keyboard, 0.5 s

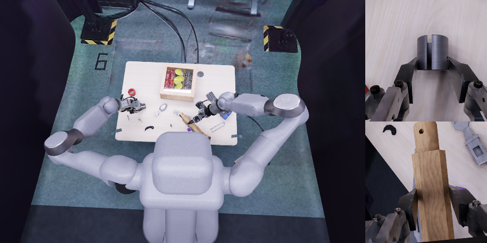R 55 1272 402, -63 76 -16, 56 58 58, 40. L -277 1354 537, 45 84 32, 19 26 -95, 36. Camera 1374, 0 95 30, 100 0 0

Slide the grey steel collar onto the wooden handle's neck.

R> k2 q3 j1 x40 L> d14 r50 s6 i6 e6 l1 x36
